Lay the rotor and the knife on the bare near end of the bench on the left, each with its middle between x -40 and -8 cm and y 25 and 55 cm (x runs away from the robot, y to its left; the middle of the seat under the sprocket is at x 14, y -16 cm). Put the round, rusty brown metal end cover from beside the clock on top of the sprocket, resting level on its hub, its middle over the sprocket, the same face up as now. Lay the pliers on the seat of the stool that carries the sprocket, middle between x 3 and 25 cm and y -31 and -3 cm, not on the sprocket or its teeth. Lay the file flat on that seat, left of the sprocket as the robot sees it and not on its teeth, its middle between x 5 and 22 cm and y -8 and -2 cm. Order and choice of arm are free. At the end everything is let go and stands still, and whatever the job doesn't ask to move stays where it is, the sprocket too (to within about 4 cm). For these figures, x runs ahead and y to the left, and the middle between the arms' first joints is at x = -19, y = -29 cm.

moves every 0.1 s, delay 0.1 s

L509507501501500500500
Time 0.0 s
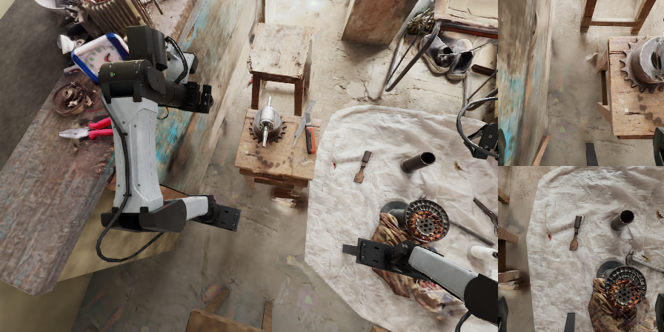C571 R620621299515587547596498473098 L444623341508587548598502479098

L518513502502499499500
L528519503504498499500
L530516505507496498500
L530513508509494498500
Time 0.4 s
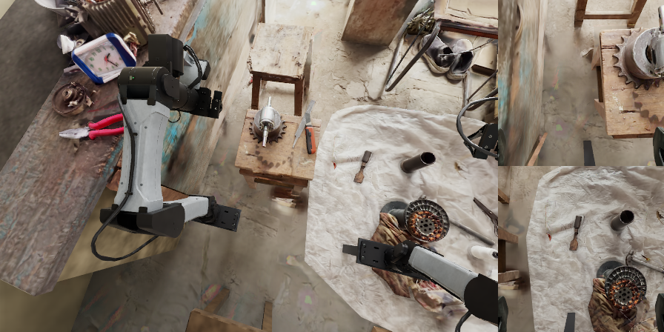C571 R620621299515587547596498473098 L450629340509589545597502476098

L529512510510493497500
L529513512510492497500
L529514512510492497500
L530513512511492497500
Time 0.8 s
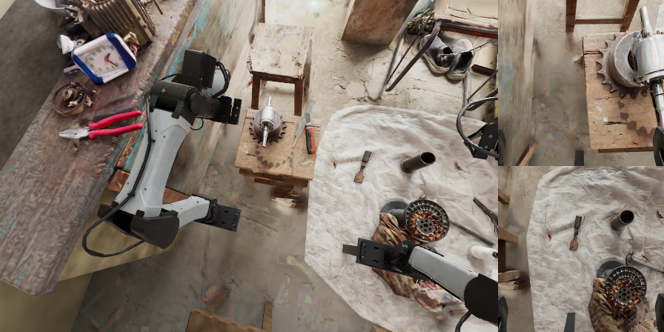C571 R620621299515587547596498473098 L463638340510587549597503476098

L530512513511492497500
L530511513511492496500
L529511514511492496500
L530515514510492496500
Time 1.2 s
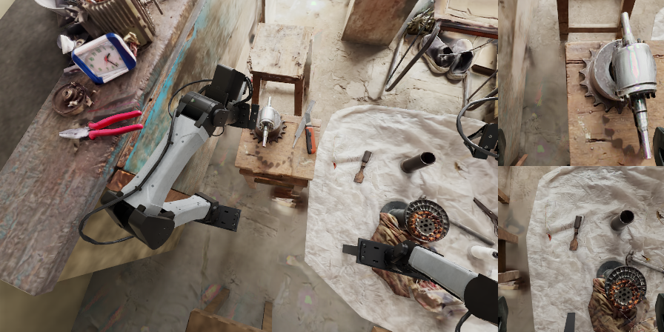C571 R620621299515587547596498473098 L473645341509583554598503478098

L531518514509492497500
L530517513508493497500
L526514513508493497500
L519508512508493497500
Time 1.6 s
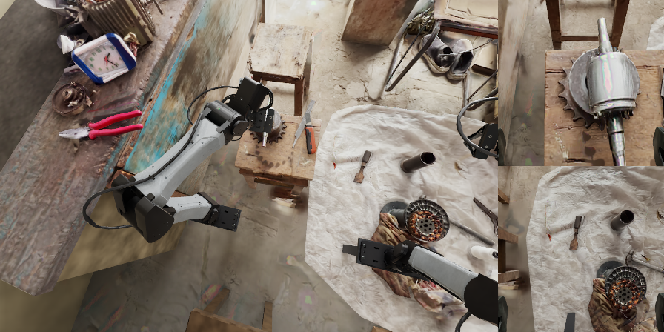C571 R620621299515587547596498473098 L483651342509581558598503480098

L515506511507494497500
L513505509506495498500
L511505507505495498500
L509505506504496499500
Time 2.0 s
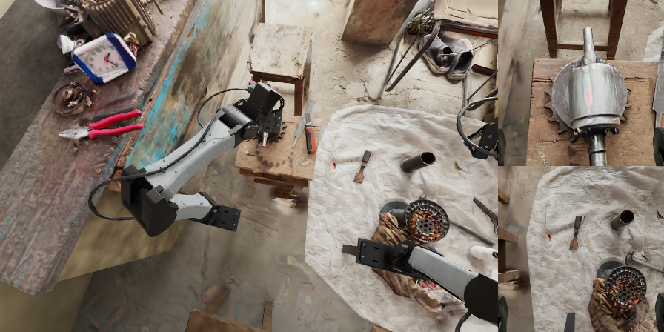C571 R620621299515587547596498473098 L489655344509578563599502483098

L505503505503496499500
L504503505503497500500
L505504504502497500500
L506506503502497500500
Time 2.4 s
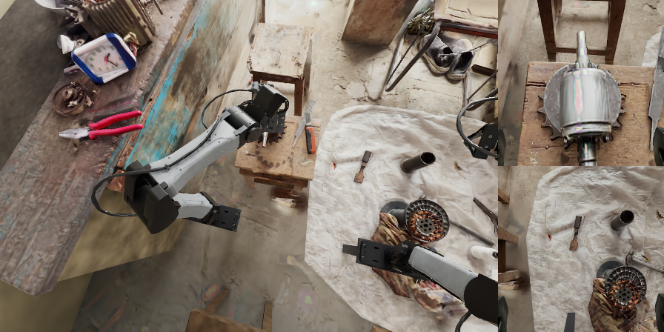C571 R620621299515587547596498473098 L491656345509576564599502485098

L507507503502497500500
L504505503502497500500
L502503503502498500500
L500501503
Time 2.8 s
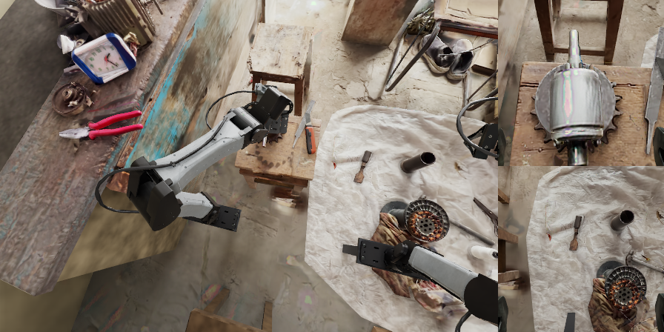C571 R620621299515587547596498473098 L494658345508576565599502485098

L499501502
L499501502
L499501502
L499501501
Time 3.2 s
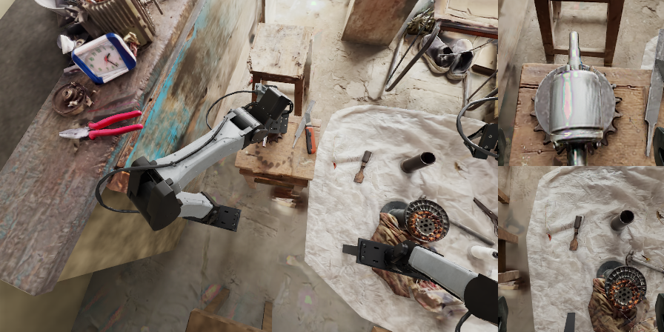C571 R620621299515587547596498473098 L494658346508575565599502486098

hold
hold
hold
hold
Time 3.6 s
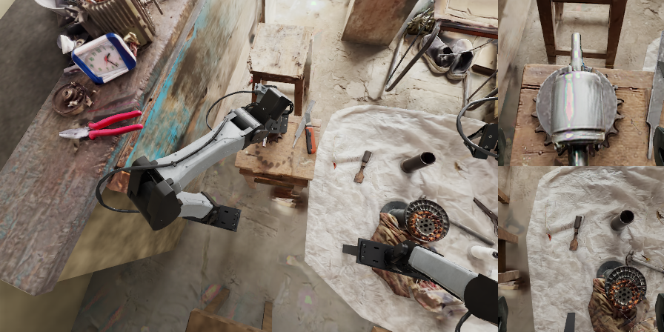C571 R620621299515587547596498473098 L493658346507575566599502487098

hold
L501510506
L502519512500499500500
L502518512
L502518512
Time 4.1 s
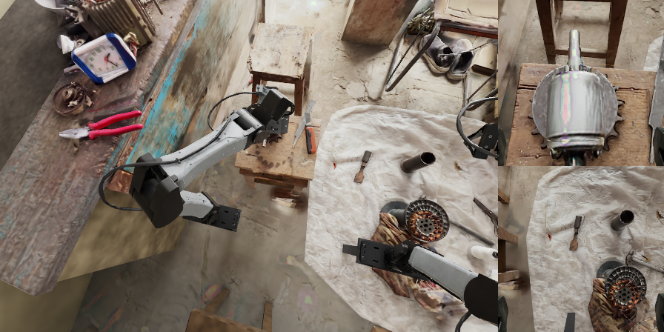C571 R620621299515587547596498473098 L494662347506575565599503487098

L502512512
L502512512
L502513510
L502511508
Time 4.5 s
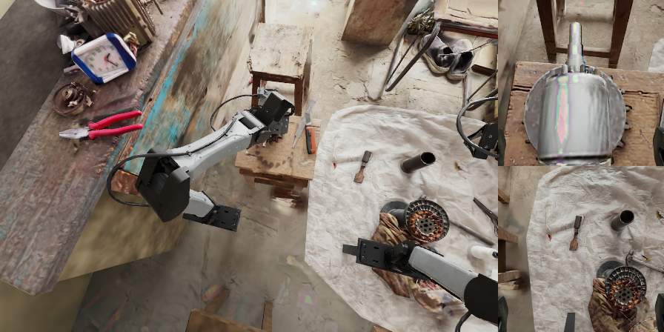C571 R620621299515587547596498473098 L494668349505575566599503489098

L502508506
L502507506
L501504505
L501506504
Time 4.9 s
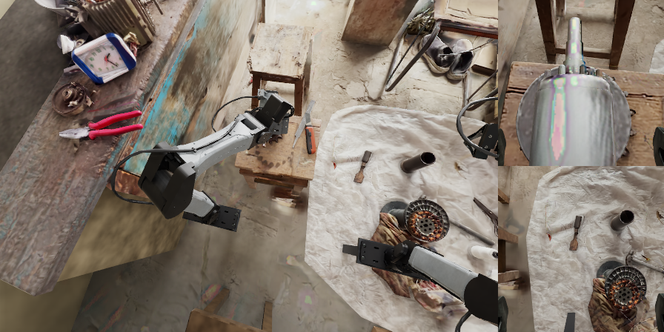C571 R620621299515587547596498473098 L495671351505575566599503489098

L501507504
L501508503
L501505503
L501502502
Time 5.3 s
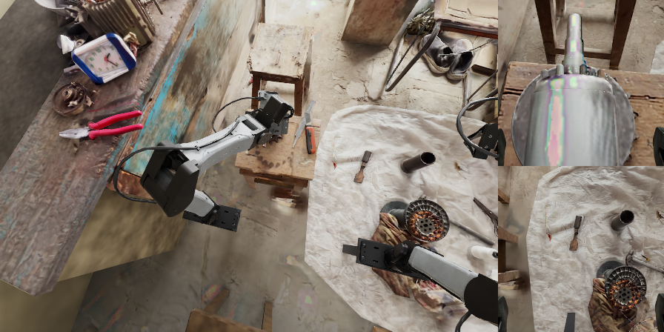C571 R620621299515587547596498473098 L495673351505575566599503489098

L501500502
hold
hold
hold
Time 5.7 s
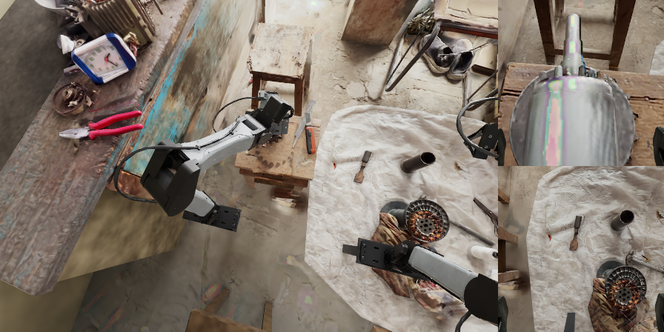C571 R620621299515587547596498473098 L495673352506574567599502489098

hold
hold
hold
hold
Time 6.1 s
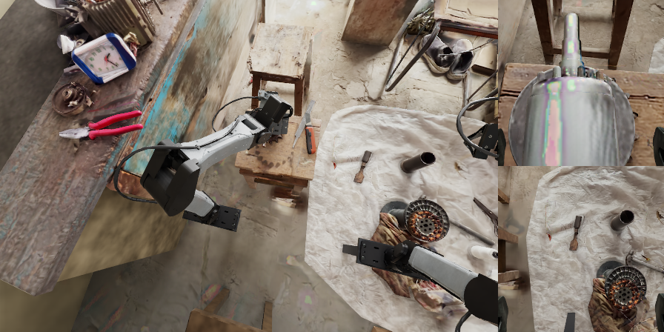C571 R620621299515587547596498473098 L495673352507575566599502487098

hold
hold
L499500500500499500460
L499500500500499500460
L499500500500499500460
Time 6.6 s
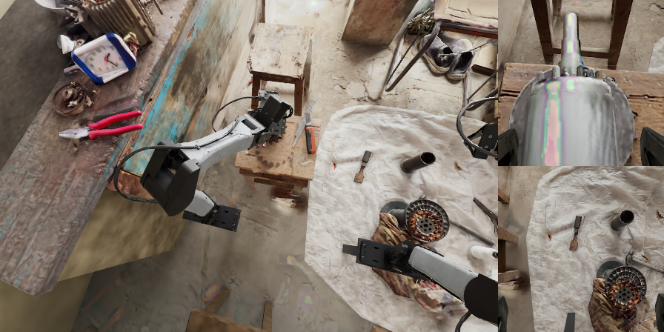C571 R620621299515587547596498473098 L495673352507575566599502487071

L500500500500499500460
L502499500500500499460
L503499500500500499460
L503499500500500499460
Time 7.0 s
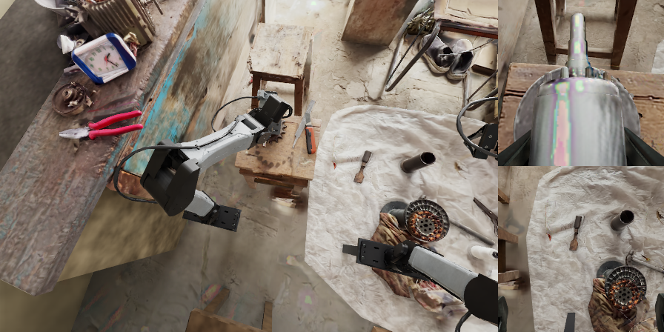C571 R620621299515587547596498473098 L494673352505575566599503488054

L502499500
L502500500
L501499500
L502499500
L506489505503500496490
L510477510506500493490
L517459517511500488490
L523441524516500484490
L516422520516499485490
L515423520516500486490
L514424522518499486490
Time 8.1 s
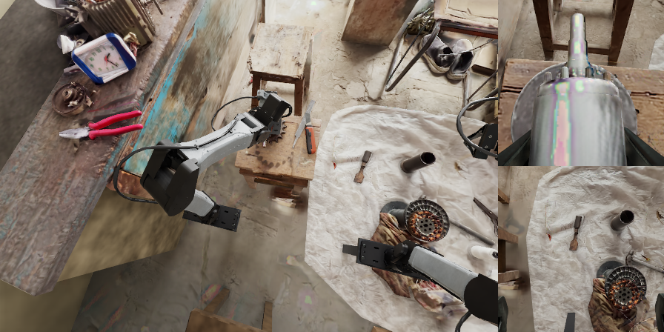C571 R620621299515587547596498473098 L494673351507578563599502487054

L514425526522497485490
L515424528523497485490
L515424528523497485490
L514424529523497485490
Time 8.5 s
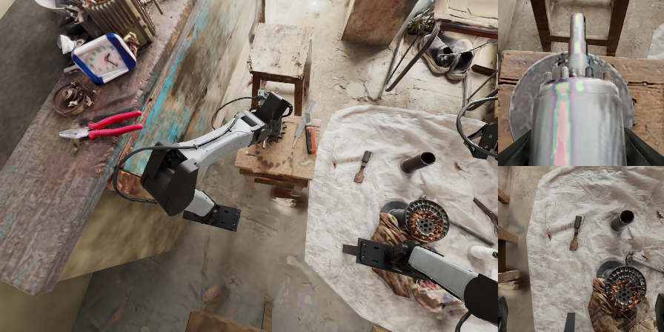C571 R620621299515587547596498473098 L494673350507580560599502486054

L515425529524497485490
L514430527523497486490
L504421520520497488490
L490420511516497491490
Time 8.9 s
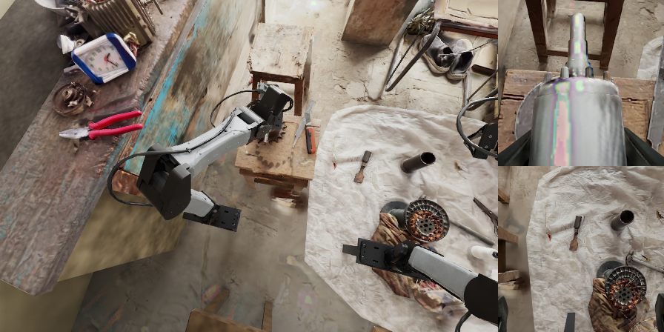C571 R620621299515587547596498473098 L496663352511574566599497487054

L478423501512497494490
L466433494508497497490
L460444490504497500490
L458453487502498502490
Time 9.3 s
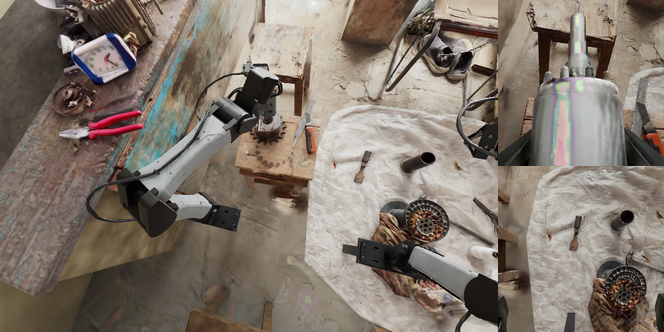C571 R620621299515587547596498473098 L490639352514565575599491490054

L460457486501499503490
L463456486
L465454486501502501490
L467453487502502500490
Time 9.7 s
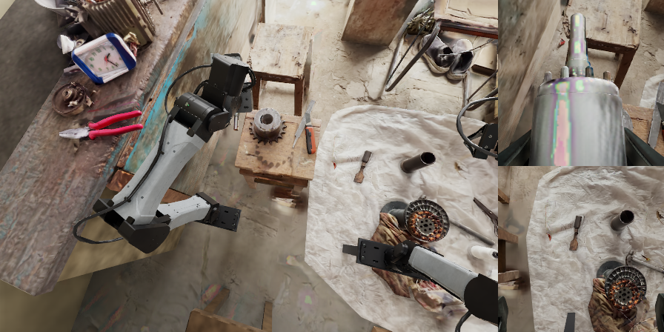C571 R620621299515587547596498473098 L473624346506566575600495496054

L469454487502503500490
L469458487501503501490
L470461488500502501490
L473467491500502501490
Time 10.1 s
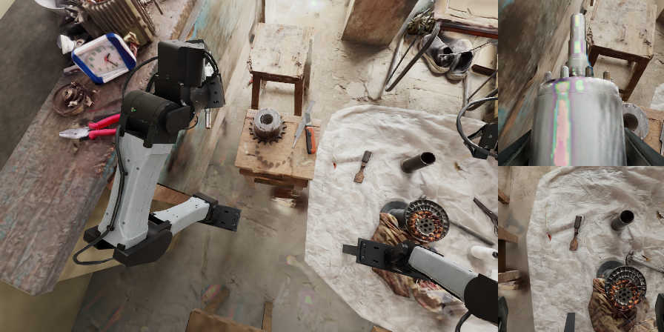C571 R620621299515587547596498473098 L457608339500564577600497502054

L476473494499502501490
L475476497500500501490
L471476499500499501490
L472479505501498500490
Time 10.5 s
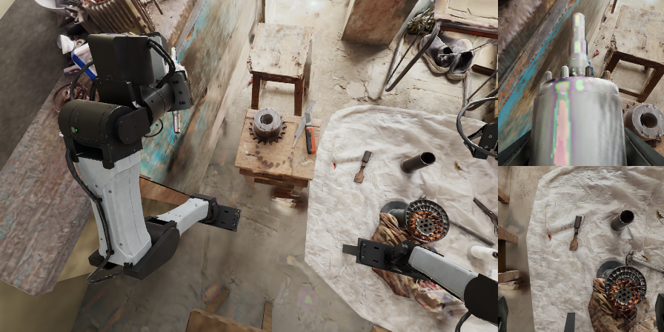C571 R620621299515587547596498473098 L442595330491562578599500511054

L475483511502497500490
L481488518502499500490
L481492522502499499490
L477491525503497499490
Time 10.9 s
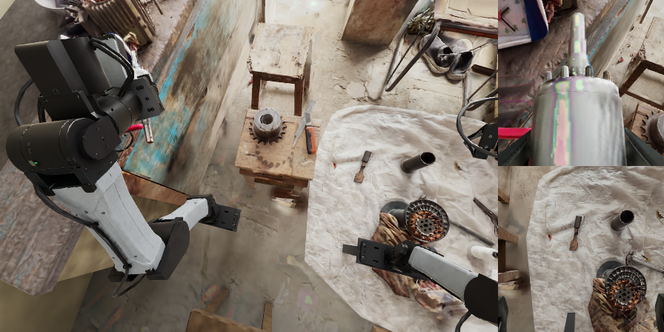C571 R620621299515587547596498473098 L429587321478560577597503526054

L472491526505494499490
L468490526505493499490
L466491526506491499490
L463491525506491499490
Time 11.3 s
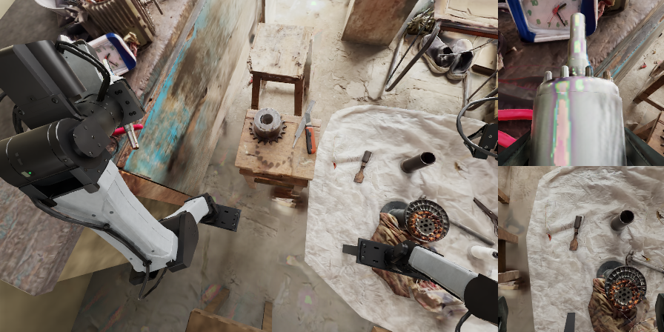C571 R620621299515587547596498473098 L419585315463560571590504543054

L461492523506491499490
L458491521506490500490
L457491519506490500490
L456492518506490501490
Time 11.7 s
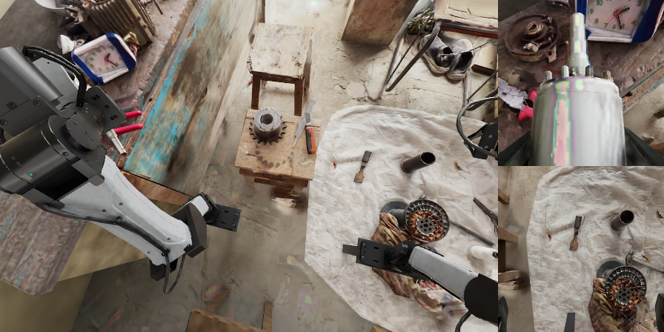C571 R620621299515587547596498473098 L409584307448559562578504562054

L454492516506490501490
L452493514506491501490
L449492511506490502490
L448492509506491502490
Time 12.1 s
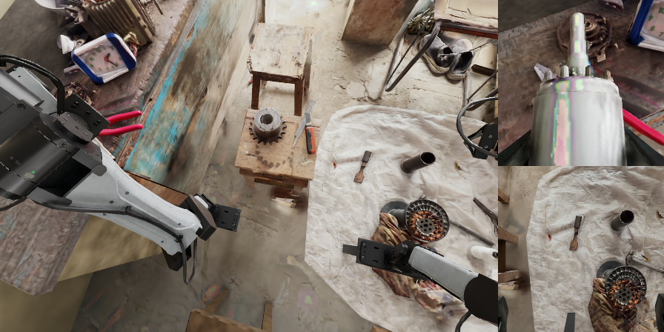C571 R620621299515587547596498473098 L401583299435559548563505578054

L447492508506492503490
L446491506506492504490
L445492504506492503490
L443491502506492503490
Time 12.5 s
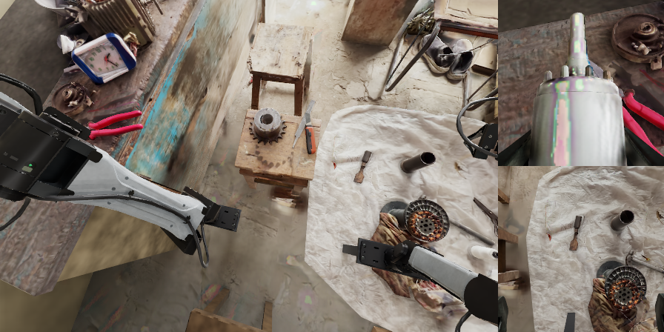C571 R620621299515587547596498473098 L393584289427560532544506589054

L440490500506492504490
L439492497506492504490
L439494495506492504490
L437494494506492504490
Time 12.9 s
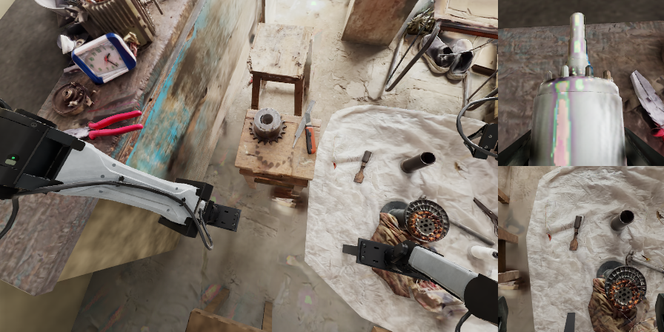C571 R620621299515587547596498473098 L386584280423561517526506596054

L435495493506492505490
L433498492507492506490
L433505494507493506490
L433511495508494506490
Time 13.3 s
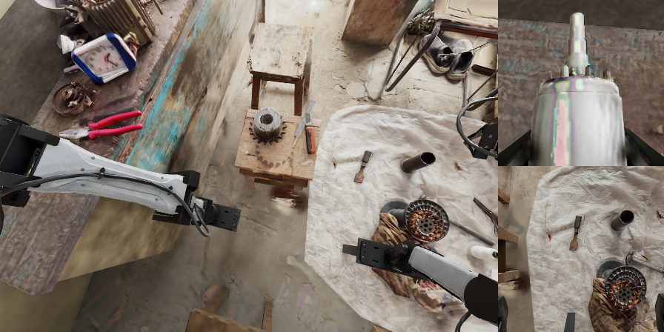C571 R620621299515587547596498473098 L379585272423563504510506599054

L436516502508498506490
L442516507508501508490
L450510511508504510490
L458503513508505512490
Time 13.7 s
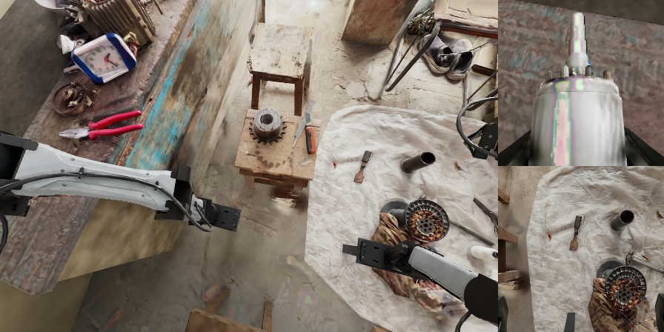C571 R620621299515587547596498473098 L371595268427568498502505600054

L465498514508505511490
L469499514507506508490
L471505514507506504490
L471510515507506502490
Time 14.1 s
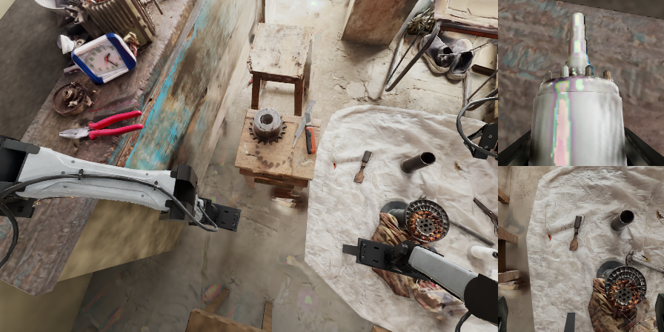C571 R620621299515587547596498473098 L369598267427568498501504600054

L472514514507506500490
L472513514507506500490
L473514514507506499490
L473516514506506498490
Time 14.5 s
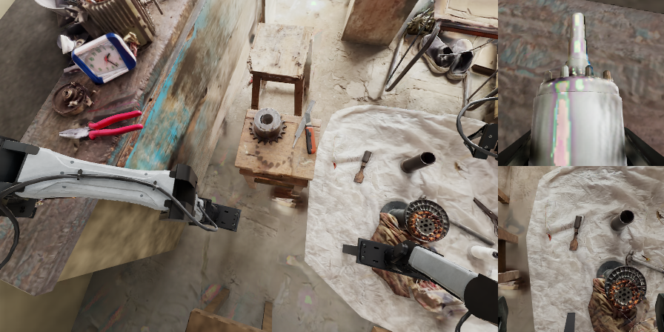C571 R620621299515587547596498473098 L369599267428569497501504600054

L474518514506506497490
L474521514506506496490
L473523515507506495490
L473524515507506495490
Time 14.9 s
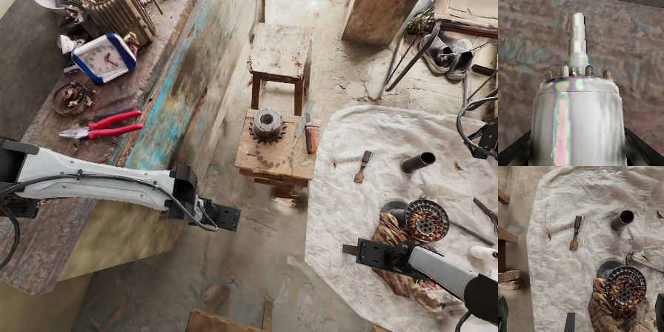C571 R620621299515587547596498473098 L370600267429571497501504600054

L472522515507506496490
L472519515507506497490
L472517514507505498490
L472516514507505499490
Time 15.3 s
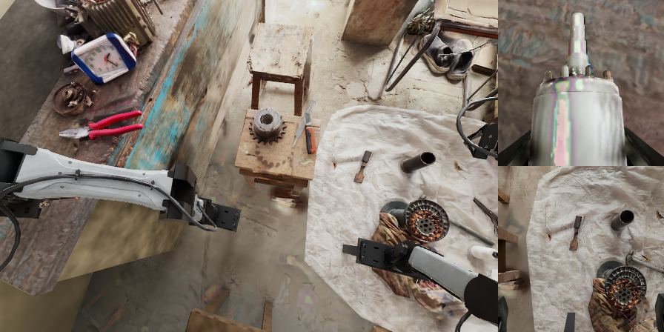C571 R620621299515587547596498473098 L370602267431573497501505600054

L472516514507505499490
L473512514506505500490
L476503512506505503490
L483499510505504504490
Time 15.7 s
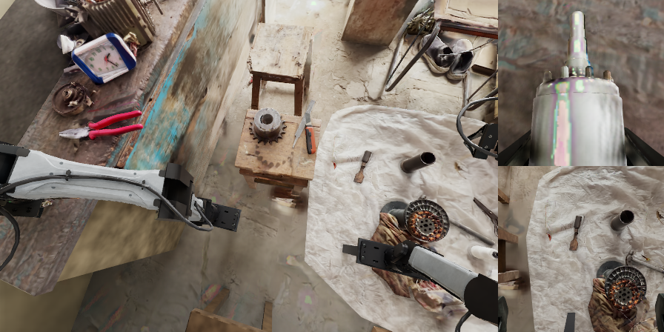C571 R620621299515587547596498473098 L366606268434575500503502600054

L492499507503503502490
L498499505
L500499503
L500499503
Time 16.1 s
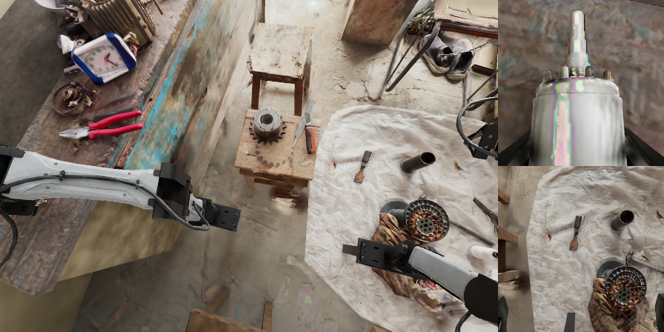C571 R620621299515587547596498473098 L363606270432574503504500600054

L500499502
L500499502
hold
L500499501501500500540
L501499501500500500540
L502501500500500499539
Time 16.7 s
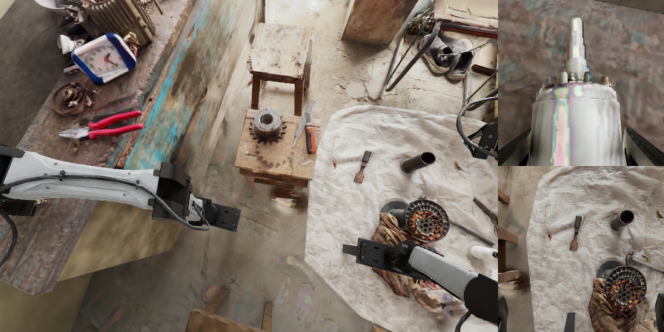C571 R620621299515587547596498473098 L360603271428569505505498600074

L515524496498499488509
L520536496498498482500
L520538495498498481500
L520534496498498482500
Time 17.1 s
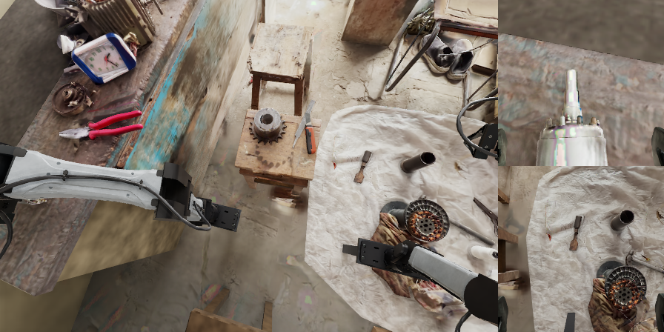C571 R620621299515587547596498473098 L357597271421561507507497600096

L519529496498499484500
L518512497498500487500
L515496498498501491500
L514474509499505497500
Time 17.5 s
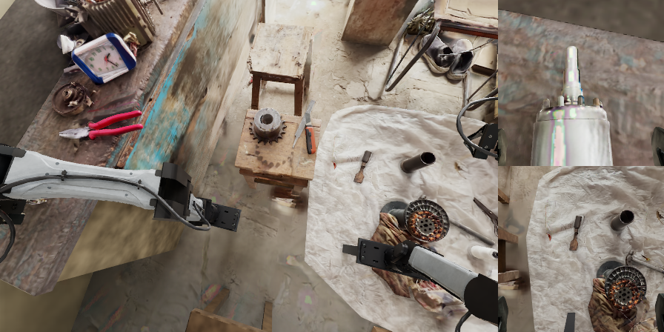C571 R620621299515587547596498473098 L360601271426567506506497600096

L515462519499508501500
L520469530499512500500
L522483535498514497500
L522501537498514494500
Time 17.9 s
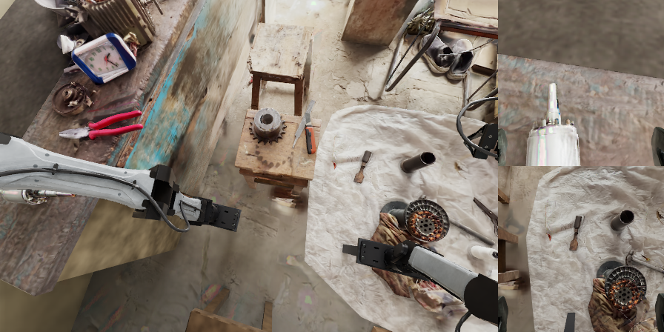C571 R620621299515587547596498473098 L361585278421559513515498599096

L520508538497514493500
L519511538497513493500
L517509538497513494500
L516509537497512494500
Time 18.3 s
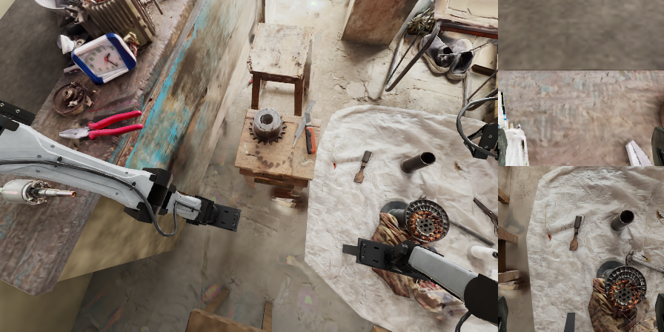C571 R620621299515587547596498473098 L365583292424560526532498595096

L515510537497512494500
L515511537496512494500
L516513536496512495500
L516514536496512495500
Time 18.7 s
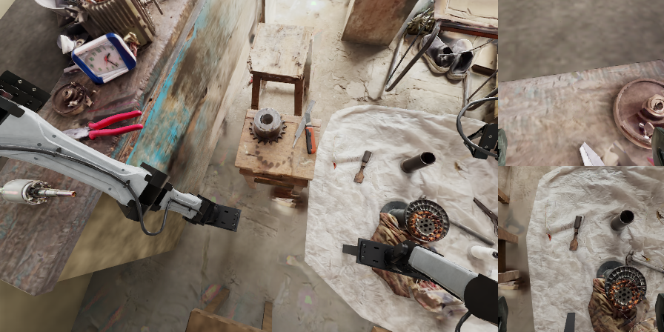C571 R620621299515587547596498473098 L368583307430560538546499589096

L515515535496512495500
L512515533496511496500
L508517530496510496500
L505516523496507496500
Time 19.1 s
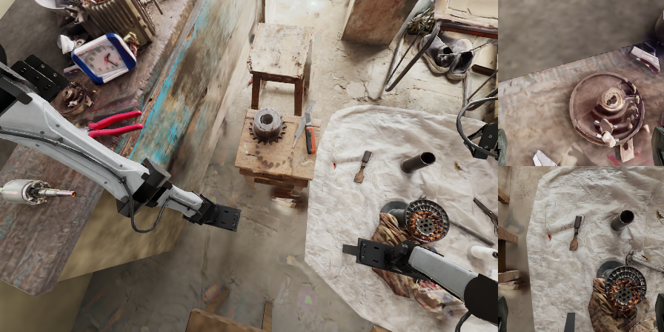C571 R620621299515587547596498473098 L373585319437563546559499581096

L503517517495506495500
L502517513494505495500
L503518510494504494500
L505517507494504494500
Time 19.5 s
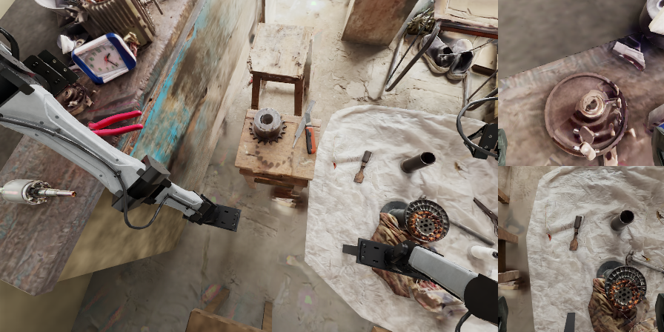C571 R620621299515587547596498473098 L373589326442566548563500577096

L506513502495503495500
L506513499495503495500
L506515498494503495500
L506518498493503494500
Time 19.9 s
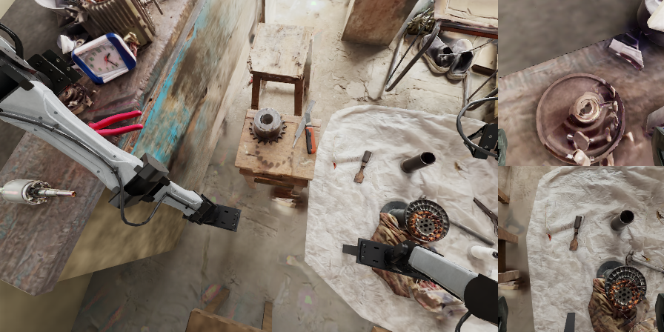C571 R620621299515587547596498473098 L373591328443567548564500577096

L507520498493503493500
L507519497494503494500
L507517497494503494500
L507511497496503496500
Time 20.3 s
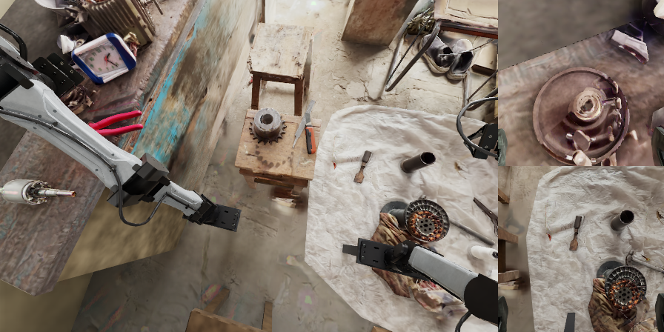C571 R620621299515587547596498473098 L372595328446571545564500576096

L508502496498502498500
L508502496498502498500
L508502496498502498500
L508502496498502498500
L508502496498502498500
L507501497
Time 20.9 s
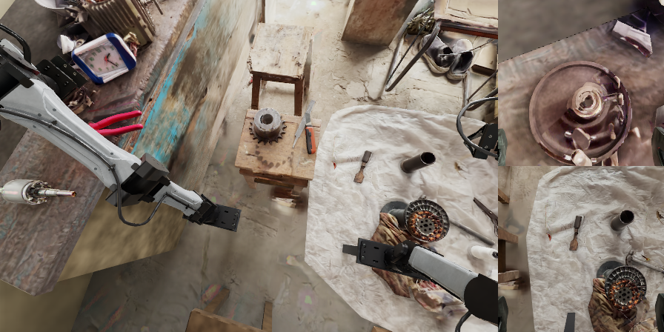C571 R620621299515587547596498473098 L373596328447572545565500576096

L505501498
L503501499
hold
hold
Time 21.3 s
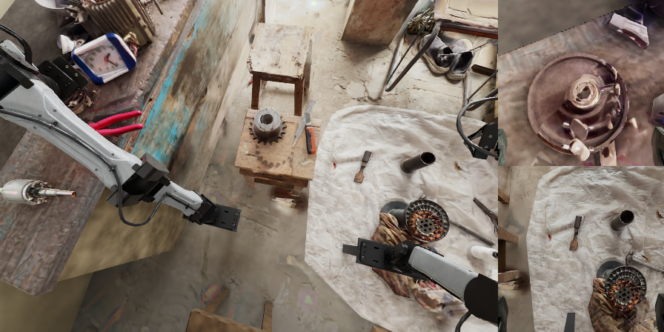C571 R620621299515587547596498473098 L374596327449573545566500575096

hold
hold
L498508500497500497500
L497516500495499494500
L497522500494499494500
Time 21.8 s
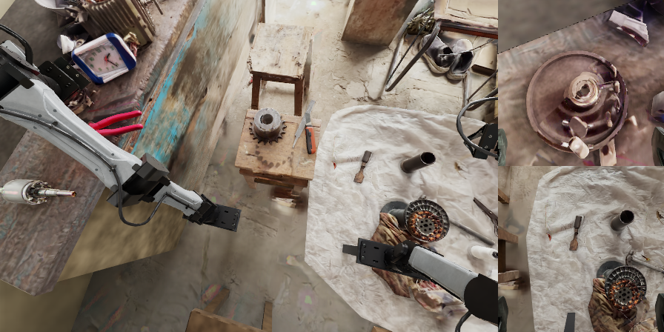C571 R620621299515587547596498473098 L375596327449574544566500575096

L496527501494499494500
L496527501496499496500
L496517501
L492502505503499504500
